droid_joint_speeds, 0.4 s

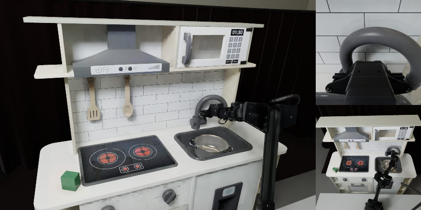R joints -30 22 3 92 25 -103, 462 -187 62, 93 -4 -37, -4 -100 -1, 21. Camera -199 339 419, 84 -40 -37, -41 -91 4

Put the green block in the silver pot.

[-0.03, -0.24, 0.27, -0.06, 0.03, 0.00, 0.60]
